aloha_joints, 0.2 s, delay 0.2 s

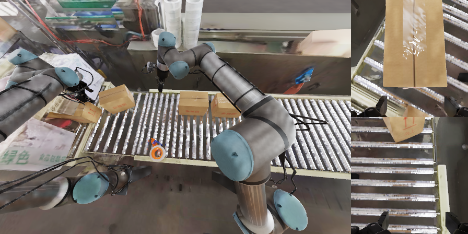R joints 122 -42 45 -100 -77 123, 609 185 184, 0 25 -97, 100 1 0, 88. L joints 104 -82 102 -112 -99 -102, 499 647 184, 6 -14 -99, -90 -44 1, 88. Camera 148 27 740, 39 6 -92, 8 -100 -4
[1.818, -1.423, 1.780, -1.959, -1.721, -1.784, 1.00, 2.130, -0.734, 0.782, -1.749, -1.351, 2.142, 1.00]

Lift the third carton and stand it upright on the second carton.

[1.820, -1.393, 1.837, -2.047, -1.721, -1.782, 1.00, 2.130, -0.734, 0.793, -1.762, -1.351, 2.142, 1.00]
